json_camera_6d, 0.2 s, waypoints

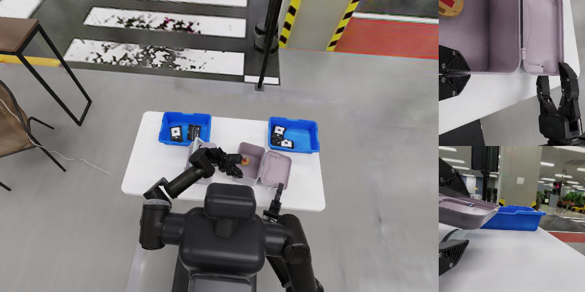R 341 230 1318, 37 -70 61, 0 66 75, 60. L 116 167 1315, 60 53 60, -29 85 -45, 3. Camera 1343, 2 -49 -87
{"right": {"position": [0.341, 0.230, 1.318], "rotation": [0.928, 0.280, -0.246, 0.002, 0.657, 0.754], "gripper": 0.060}, "left": {"position": [0.116, 0.167, 1.315], "rotation": [0.742, -0.093, -0.664, -0.293, 0.846, -0.446], "gripper": 0.003}}

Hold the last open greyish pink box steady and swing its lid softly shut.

{"right": {"position": [0.343, 0.227, 1.313], "rotation": [0.926, 0.243, -0.289, 0.060, 0.662, 0.747], "gripper": 0.049}, "left": {"position": [0.115, 0.169, 1.317], "rotation": [0.743, -0.097, -0.662, -0.294, 0.842, -0.453], "gripper": 0.000}}
